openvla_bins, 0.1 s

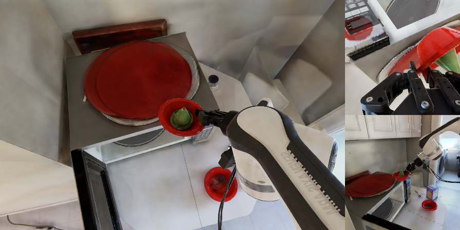R 91 -8 603, -56 -24 79, -82 7 -56, 18. Camera 923, 0 -45 -89

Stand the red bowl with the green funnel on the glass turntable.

127 136 125 128 126 126 0
